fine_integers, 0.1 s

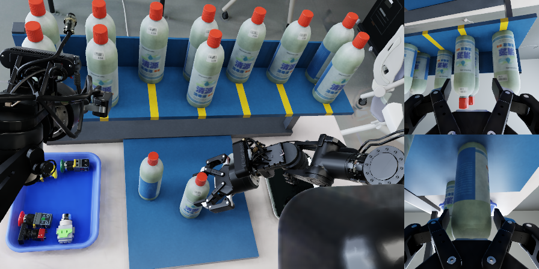R 387 22 145, 5 73 -68, -100 6 -1, 74. L 428 283 480, 80 -13 -59, 15 99 0, 72. Camera -7 193 994, 54 -20 -82, -10 -98 17
38694,2154,14494,-16774,17698,7206,7426,42822,28327,48013,1692,21951,-887,7157

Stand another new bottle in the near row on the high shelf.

38359,2039,14170,-16185,18222,7103,7502,42817,28332,47985,1707,21948,-880,7272
